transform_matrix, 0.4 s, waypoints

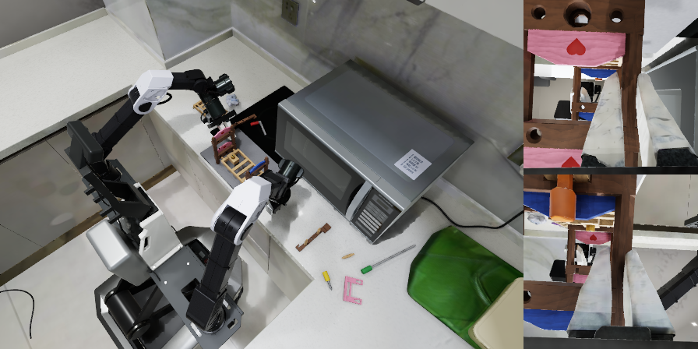R 352 -100 108, 0 79 -61, -100 0 0, 14. L 435 95 102, -1 -74 -67, 100 -1 -1, 14. Camera 37 -514 989, 35 39 -85, 74 -67 0
right matrix: -0.002 -1.000 0.002 0.352 -0.611 0.003 0.792 -0.100 -0.792 0.000 -0.611 0.108; gripper: 0.014
left matrix: 0.001 1.000 -0.011 0.435 0.671 -0.008 -0.741 0.095 -0.741 -0.007 -0.671 0.102; gripper: 0.014

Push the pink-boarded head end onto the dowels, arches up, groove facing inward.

right matrix: -0.002 -1.000 0.006 0.352 -0.621 0.006 0.784 -0.100 -0.784 -0.002 -0.621 0.107; gripper: 0.000
left matrix: 0.005 1.000 -0.013 0.434 0.672 -0.013 -0.740 0.088 -0.741 -0.006 -0.672 0.102; gripper: 0.000
